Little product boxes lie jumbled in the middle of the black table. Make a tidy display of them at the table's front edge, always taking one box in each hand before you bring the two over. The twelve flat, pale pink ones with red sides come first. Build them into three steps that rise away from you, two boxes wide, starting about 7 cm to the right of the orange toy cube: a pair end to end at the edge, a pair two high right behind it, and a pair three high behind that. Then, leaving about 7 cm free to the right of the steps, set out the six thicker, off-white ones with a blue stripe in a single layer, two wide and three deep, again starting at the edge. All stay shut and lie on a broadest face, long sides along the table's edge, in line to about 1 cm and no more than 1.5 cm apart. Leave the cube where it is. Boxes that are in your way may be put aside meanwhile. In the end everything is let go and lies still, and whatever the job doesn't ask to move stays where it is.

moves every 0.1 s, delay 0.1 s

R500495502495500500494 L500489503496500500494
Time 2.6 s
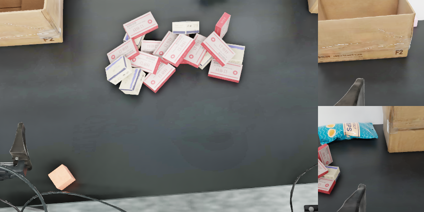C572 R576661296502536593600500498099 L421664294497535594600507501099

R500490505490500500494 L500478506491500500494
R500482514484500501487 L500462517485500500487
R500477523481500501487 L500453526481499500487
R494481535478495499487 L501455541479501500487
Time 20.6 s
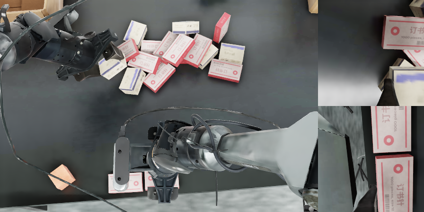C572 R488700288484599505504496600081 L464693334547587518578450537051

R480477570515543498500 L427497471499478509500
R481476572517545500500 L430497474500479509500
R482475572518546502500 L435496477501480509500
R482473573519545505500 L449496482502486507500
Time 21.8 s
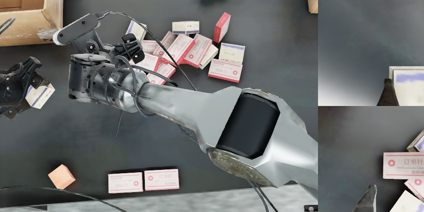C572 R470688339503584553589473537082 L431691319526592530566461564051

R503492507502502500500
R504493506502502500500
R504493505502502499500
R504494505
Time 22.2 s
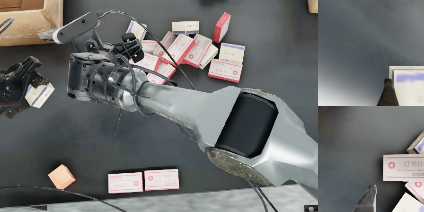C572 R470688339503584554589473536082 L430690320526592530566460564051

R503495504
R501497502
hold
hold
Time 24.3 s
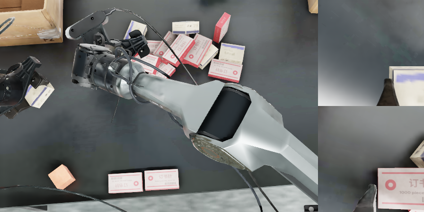C572 R473703347512586550588468534082 L430690320525592530566461564051

R501506502500499500500
R500503501
R500504500
R500504500499499500495
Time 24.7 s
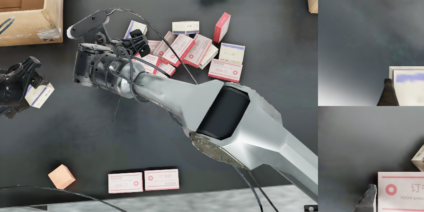C572 R473703348512586550588468534082 L430690320525592530566461564051

R500504500499499500495
R500504500500499500494
R499504500
R500504500499499500487
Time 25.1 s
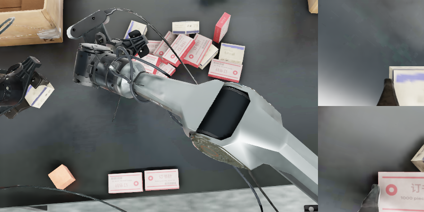C572 R473703348512586550588468534075 L430690320525592530566461564051

R500504500499499499487
R501503500499499499487
R501503499499500499489
R501504498499500499492
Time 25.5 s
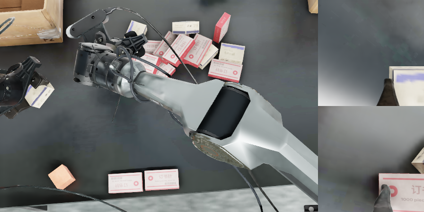C572 R473703349511586551588468535058 L430690320525592530566461564051

R501505498
R501492496 L502504500499500503500
R502479494498501500500 L505508500498499507500
R503469494 L507513501497498513500
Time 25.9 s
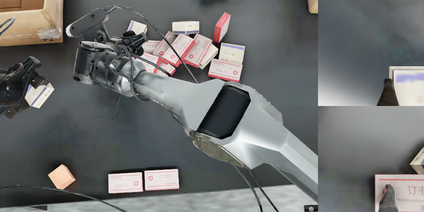C572 R473702349511586551588468535053 L430691320524592530567462564051

R505460494499501500500 L508518501497497517500
R522462487500504505500 L507522501496497521500
R540469479499507509500 L507524502496496524500
R554480471498511514500 L505522503497496523500
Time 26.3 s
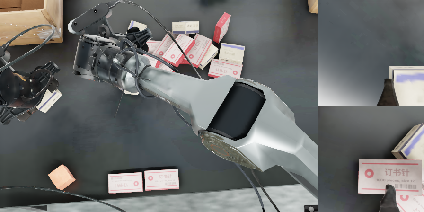C572 R481694344513588547588469534052 L434697319502597525573481566051

R558485470498513518500 L503521503498495522500
R561493469497515519500 L499520501498496517500
R561498469496515519500 L497519500498496512500
R554506472497514517500 L497518500498498506500
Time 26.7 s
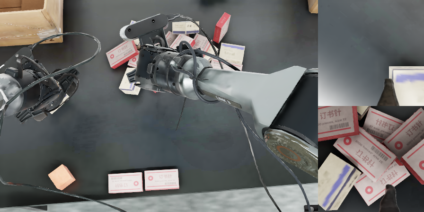C572 R504693332506592540596485521052 L435704320483596524573496568051

R547512475497512515500 L498517500499499503500
R534512481498509512500 L498512500
R524509487500507509500 L500507500
R511502495501504506500 L500505498498500501514
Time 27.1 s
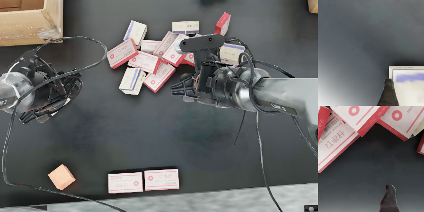C572 R518699325501594535599495511052 L435707321481595524573497569051

R502496500502502504500 L499504497498499502511
R498493503502501503500 L499504497498499502506
R497492503502500503500 L498504497
R497492502502500503500 L497492497
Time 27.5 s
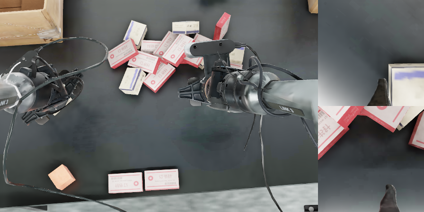C572 R521701323499594534600498508052 L435707320481595524573497568062

R497493502502500503500 L496480498500497501500
R498495501 L507473502498503500524
R499497501 L517471506497509498524
L535475509493522495512
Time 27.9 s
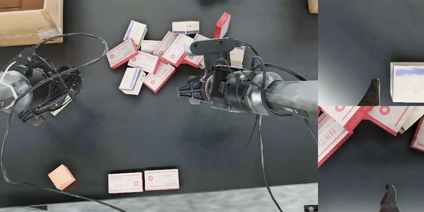C572 R520699324497593536600500508052 L436701321480596522574500567085

L547478511490531492500
L554479512489539490500
L556479512490542488500
L554481512491544487500
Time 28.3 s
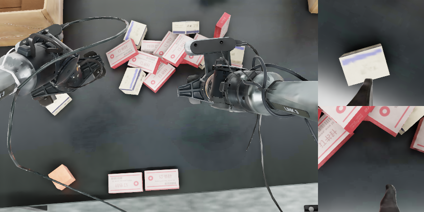C572 R520699324497593536600500508052 L452694326498599516593496536085

L551482513493544487500
L547481518496544486500
L544481523498544484500
L538483528500540484500
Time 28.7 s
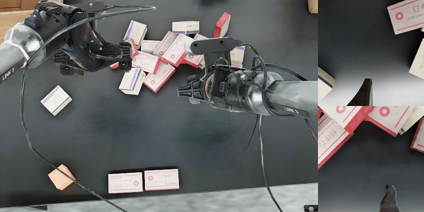C572 R520699324497593536600500508052 L468688332519598506598482488085

L533484530501536485500
L525495523502525489500
L519506515502517492500
L511508507501509496500
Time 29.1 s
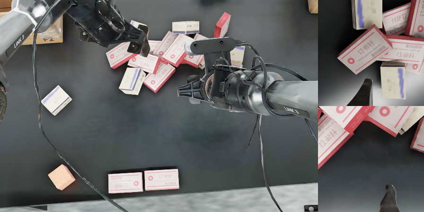C572 R520699324497593536600500508052 L475686339532595499586471459085

L505504504501504498500
L502499503
L502497503
L502497503
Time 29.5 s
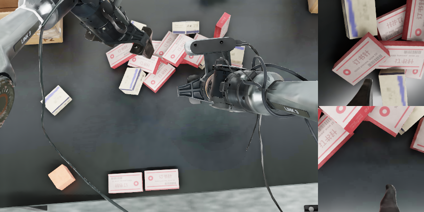C572 R520699324497593536600500508052 L477688340533594497584469455085

L501497503
L501497503
L501498502
L501499502
L500499501
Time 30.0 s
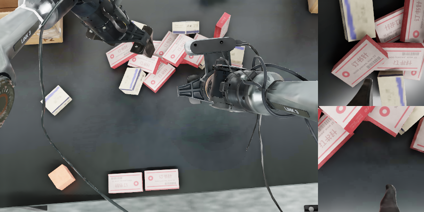C572 R520699324497593536600500508052 L477688340534594497583469454085

hold
L494501501503505501494
L489503502505510502494
L484505504509518503487
L481506503512523504487
